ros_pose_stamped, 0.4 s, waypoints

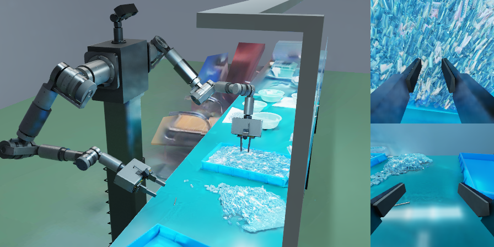R 368 -412 112, 93 0 -37, 0 -100 -1, 80. L 597 165 79, 1 -28 -96, -100 -5 0, 29. Camera 946 -1678 893, -32 88 -34, 94 34 0
right_pose: {position: {x: 0.3684, y: -0.4124, z: 0.1121}, orientation: {x: -0.828, y: 0.004, z: -0.560, w: 0.004}}
right_gripper: {position: 0.0800}
left_pose: {position: {x: 0.5972, y: 0.1646, z: 0.0792}, orientation: {x: 0.716, y: -0.684, z: 0.101, w: 0.096}}
left_gripper: {position: 0.0295}

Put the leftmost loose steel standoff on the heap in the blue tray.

right_pose: {position: {x: 0.3684, y: -0.4123, z: 0.1123}, orientation: {x: -0.828, y: 0.003, z: -0.560, w: 0.004}}
left_pose: {position: {x: 0.5979, y: 0.1709, z: 0.1344}, orientation: {x: 0.719, y: -0.680, z: 0.105, w: 0.098}}
left_gripper: {position: 0.0298}
